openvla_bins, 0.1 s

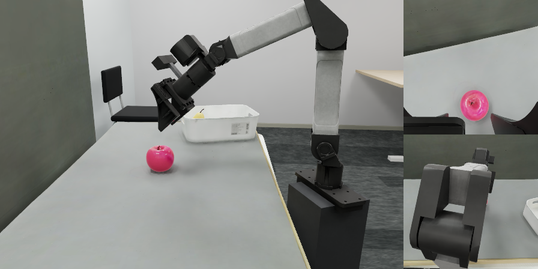R -93 -28 948, -71 58 40, 31 -25 92, 74. Camera 393, 0 -96 -29

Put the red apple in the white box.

126 131 130 129 129 128 255
